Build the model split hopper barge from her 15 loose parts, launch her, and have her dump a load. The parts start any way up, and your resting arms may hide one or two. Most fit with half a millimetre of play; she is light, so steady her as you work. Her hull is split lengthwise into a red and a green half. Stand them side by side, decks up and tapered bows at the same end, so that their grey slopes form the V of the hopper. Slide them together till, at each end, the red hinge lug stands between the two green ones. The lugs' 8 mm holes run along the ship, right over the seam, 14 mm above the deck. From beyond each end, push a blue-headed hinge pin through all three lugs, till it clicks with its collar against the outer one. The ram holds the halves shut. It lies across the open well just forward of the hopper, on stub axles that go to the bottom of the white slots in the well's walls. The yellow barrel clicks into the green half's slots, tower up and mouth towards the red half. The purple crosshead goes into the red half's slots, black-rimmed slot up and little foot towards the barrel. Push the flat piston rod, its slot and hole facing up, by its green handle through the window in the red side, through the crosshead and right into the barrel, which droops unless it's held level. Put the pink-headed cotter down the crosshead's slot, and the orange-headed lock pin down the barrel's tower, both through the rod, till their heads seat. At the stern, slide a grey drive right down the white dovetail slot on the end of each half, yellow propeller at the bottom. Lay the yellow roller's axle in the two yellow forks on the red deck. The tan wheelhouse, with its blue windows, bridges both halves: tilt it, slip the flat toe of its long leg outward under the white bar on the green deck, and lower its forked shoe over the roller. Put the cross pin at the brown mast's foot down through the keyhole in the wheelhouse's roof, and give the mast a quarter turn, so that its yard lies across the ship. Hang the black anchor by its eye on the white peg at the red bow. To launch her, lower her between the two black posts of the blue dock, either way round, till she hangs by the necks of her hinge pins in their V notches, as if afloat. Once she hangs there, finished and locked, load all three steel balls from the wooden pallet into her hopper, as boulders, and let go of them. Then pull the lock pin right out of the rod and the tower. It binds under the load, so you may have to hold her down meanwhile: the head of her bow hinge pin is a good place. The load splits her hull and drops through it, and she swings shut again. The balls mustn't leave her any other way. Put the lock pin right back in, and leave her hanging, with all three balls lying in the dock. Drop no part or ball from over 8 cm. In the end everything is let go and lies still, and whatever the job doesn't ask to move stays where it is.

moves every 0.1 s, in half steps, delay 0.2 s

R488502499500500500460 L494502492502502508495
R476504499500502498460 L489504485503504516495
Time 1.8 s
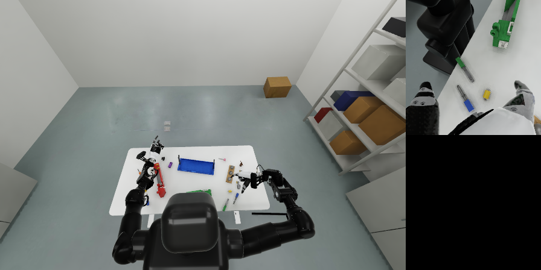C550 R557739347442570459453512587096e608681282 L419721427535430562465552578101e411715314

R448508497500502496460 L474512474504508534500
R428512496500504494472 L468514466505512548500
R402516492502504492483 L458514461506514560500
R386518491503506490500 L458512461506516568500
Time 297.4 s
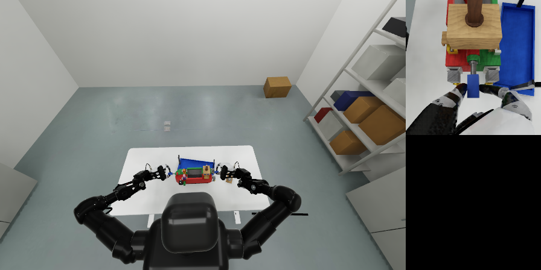C550 R526743371436577496496502600014e593665304 L448742367565576502495502600015e375684294

R507442557504512500491e492492506 L514440601504514500490
R508458573504508500491e485502521 L516456601502508500490
R511484579500508500491 L518476597502506500490
R509498577500506500491 L516488595502506498490
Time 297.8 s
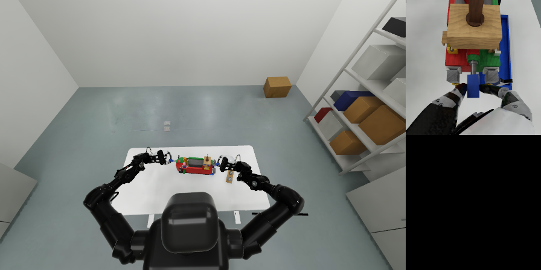C550 R527727380436577506508500600014e592660302 L449728388565576494508501600015e384680306

R506502560 L514494571
R505504542 L511494549
R503502520 L509494525
R500498506 L505492510
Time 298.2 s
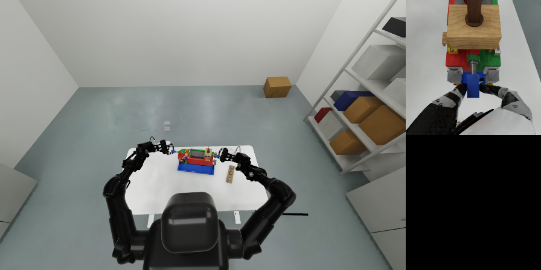C550 R529726393436577508512499599014e588661308 L451727403565576492511501599015e397682316

L502492502
L502492502
L502492502
L502492502
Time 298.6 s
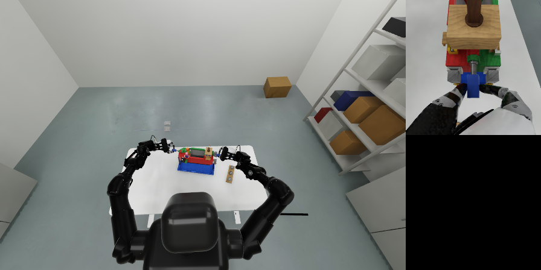C550 R530727395437577508512500599014e587662309 L452727405565576492511501599015e401682318

L502494502
L502496502
hold
hold
hold
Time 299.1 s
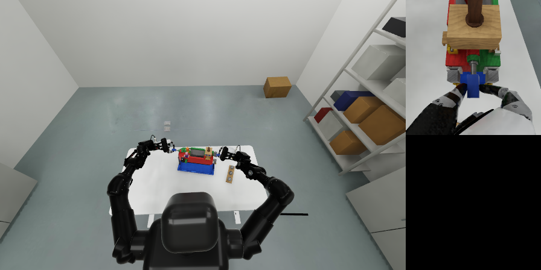C550 R529727395436577508512500599014e587662309 L452726406565576492511500599015e401682318

hold
R500514502 L500512500
R500528502 L500524500500500502490
R500544500 L498542500
R500550498 L500550498
R500552498 L500552498
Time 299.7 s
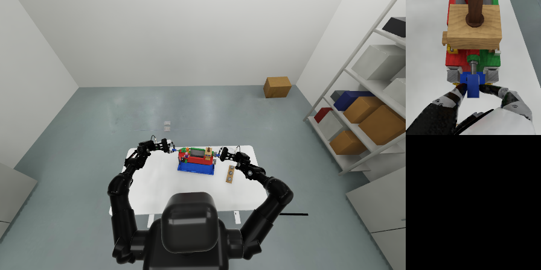C550 R529728396436576508512499599014e587663310 L452727406565576493511499599015e401682319

R500552498 L498552496
R500552498 L498552496
R500552498 L500552496
R500550498 L500550498
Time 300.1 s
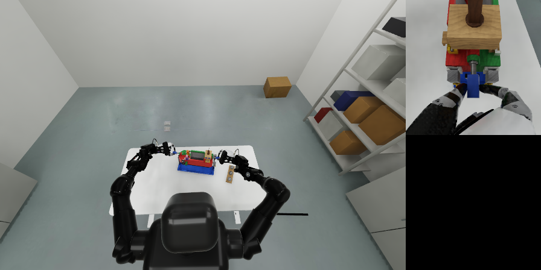C550 R529737396436576508512499599014e586667312 L452736406564576493511499599015e402686319

R500546498 L500546496
R500538498 L500538496
R500530498 L500532496
R500518498 L500518498
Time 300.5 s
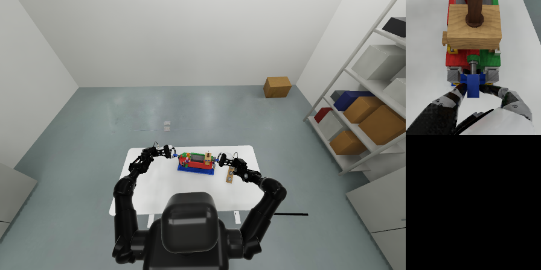C550 R529747396436576508512499599014e585672315 L452745406564576493511500599015e404691319

R500508498 L500510498
R500504500 L498506498
R500504500 L498506498
R500504500 L498506498
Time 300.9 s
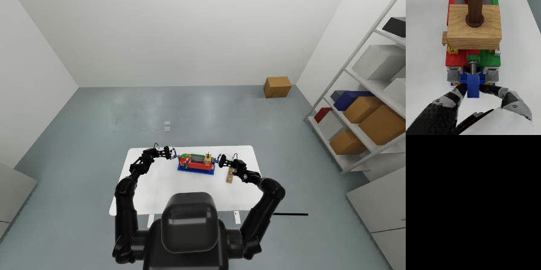C550 R529749395436576508512500599014e584673316 L452748406564576493511500599015e404692320

R500504500 L500506498
L500504498
L500504498
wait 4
R500500500500502502526 L500500500500502500524
R500500500500502502526 L500500500500502500524
R500500498500500500517 L500500500500500500516
R500500498500500500505 L498500500500500500505
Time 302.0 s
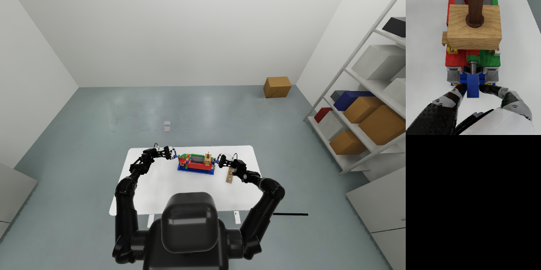C550 R529749396436576508512499599015e584673316 L452748406564576493512500599016e405693320

hold
L496500502
hold
R504490500 L496490500
